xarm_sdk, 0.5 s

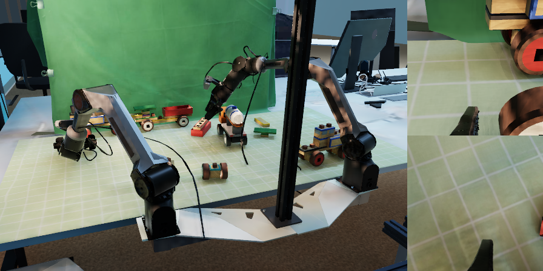R 470 -1 118, 25 51 -82, 93 -36 6, 72. L 555 492 30, 97 -6 -24, -7 -100 -2, 78. Camera -689 424 499, 88 -31 -36, -33 -94 0
right.set_servo_cartesian([469.7, -1.2, 118.4, 176.1, -34.4, 71.0])
right.set_gripper_position(612)
left.set_servo_cartesian([555.3, 491.7, 30.2, -176.2, -76.0, -7.4])
left.set_gripper_position(661)

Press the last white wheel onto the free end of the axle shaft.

right.set_servo_cartesian([469.7, -1.2, 118.3, 176.0, -34.4, 71.1])
right.set_gripper_position(610)
left.set_servo_cartesian([556.3, 493.1, 26.7, -177.8, -75.3, -5.2])
left.set_gripper_position(667)
